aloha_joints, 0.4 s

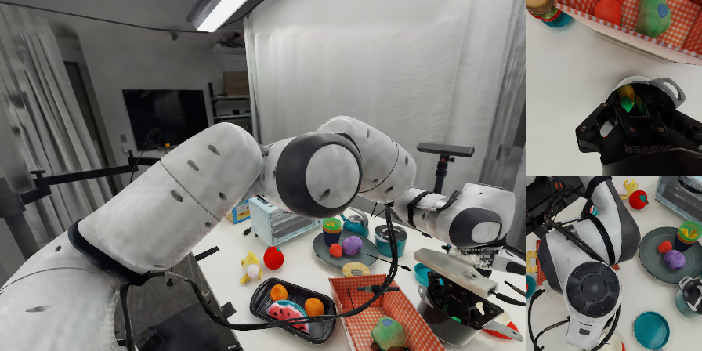R joints -6 58 -15 -69 11 117 -5, 678 -213 57, -17 0 -98, 27 96 -5, 41. Camera 110 -280 590, 52 80 -29, 82 -56 -9
[-0.108, 1.004, -0.267, -1.211, 0.199, 2.038, -0.086, 0.47]

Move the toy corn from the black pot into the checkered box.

[-0.104, 1.028, -0.266, -1.210, 0.198, 2.084, -0.086, 0.47]
